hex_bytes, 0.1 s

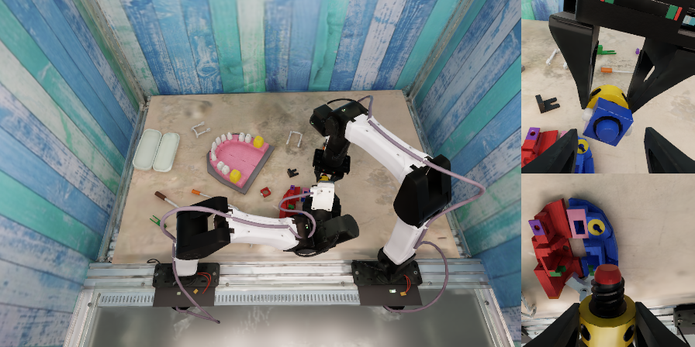R 179 774 425, -10 98 -19, 97 5 -24, 36. L 170 767 379, 23 32 92, 97 -18 -18, 47. Camera 924, -2 86 50, 100 2 0

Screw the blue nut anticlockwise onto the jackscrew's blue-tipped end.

800800800800800800FFF8028058017FE802A3B79B
